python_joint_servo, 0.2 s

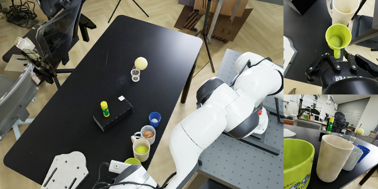R joints 71 58 -12 -70 -6 109 -37, 362 554 64, 10 -43 -90, -98 -22 0, 52. Camera 203 752 1156, 24 -50 -83, -90 -44 0
arm.servo_j([1.233, 1.016, -0.208, -1.229, -0.104, 1.897, -0.641])
arm.gripper.move(0.052)

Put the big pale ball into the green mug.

arm.servo_j([1.234, 1.006, -0.207, -1.239, -0.106, 1.903, -0.646])
